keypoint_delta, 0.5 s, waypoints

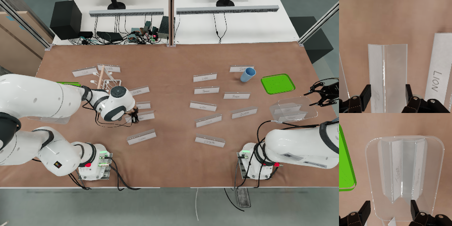R 880 765 373, -31 95 -2, 14 2 -99, 69. L -237 874 300, 0 100 0, -17 0 98, 61. Camera 936, -1 94 35, 100 1 0

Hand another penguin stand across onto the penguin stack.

R382481562506504500502499490 L533398539510499461488500540
